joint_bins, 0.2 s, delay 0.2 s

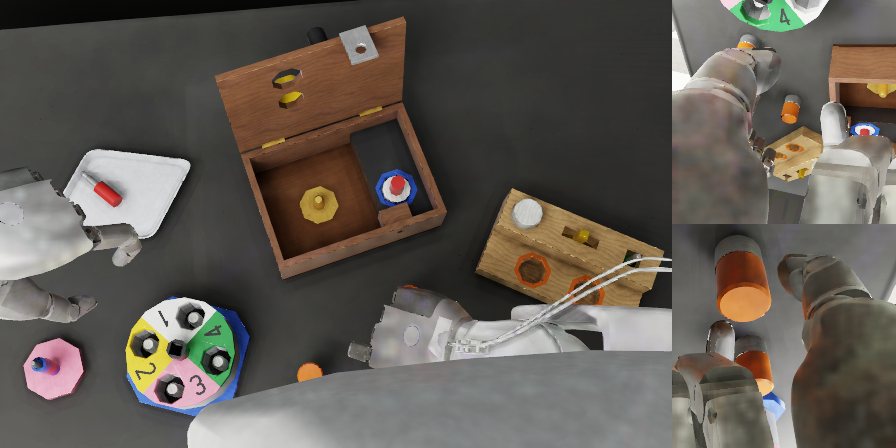R joints 65 -42 -15 103 -136 9 -11, 268 -35 48, -1 0 -100, -71 -71 1, 42, tips -51 -72 198, -48 -120 197, -22 -77 97, -3 -81 92, 17 -86 82. L joints 122 -72 -50 105 -113 -5 23, 362 237 210, -11 -13 -99, 77 -64 0, 35, tips -45 80 196, -43 123 196, -17 81 98, 1 83 91, 21 85 83. Camera 196 38 899, 27 -3 -96, -10 -99 0

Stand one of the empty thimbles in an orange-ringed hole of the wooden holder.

128 128 128 128 128 128 128 108 128 128 128 128 128 128 128 128 128 128 128 128 128 128 128 128 128 128 128 128 128 128 100 128 128 128 128 128 128 128 128 128 128 128 128 128 128 128
